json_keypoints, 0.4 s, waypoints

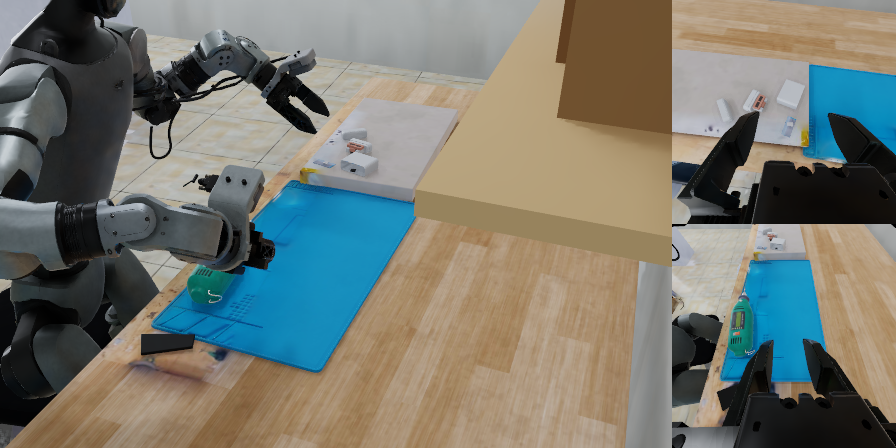R 266 -145 138, 18 79 -59, 97 -24 -1, 32. L 274 324 113, 79 -13 -60, -14 -99 3, 78. Camera 460 -918 648, -10 85 -51, 99 12 0
{"right": {"points": [244.1, -239.3, 208.3, 240.9, -138.7, 138.0, 291.4, -151.1, 137.2]}, "left": {"points": [179.2, 339.4, 184.7, 267.2, 275.4, 114.1, 281.0, 372.8, 111.6]}}

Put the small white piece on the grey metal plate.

{"done": true}
